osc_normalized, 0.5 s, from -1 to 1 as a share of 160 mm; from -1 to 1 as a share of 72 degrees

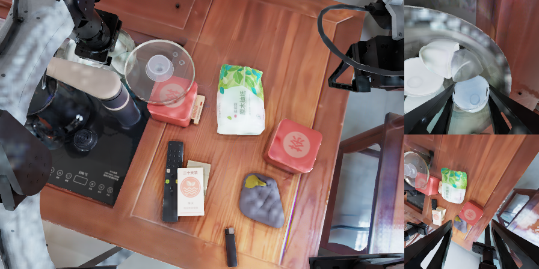R 346 -227 229, 17 26 -95, 9 -97 -25, 68. L 524 226 55, 25 2 -97, 93 -30 23, 54. Camera 163 30 626, 25 -3 -97, -4 -100 2

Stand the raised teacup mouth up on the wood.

[0.000, 0.000, 0.000, 0.000, 0.000, 0.000, -0.38, 0.001, 0.001, 0.040, 0.004, 0.000, -0.001, 0.03]
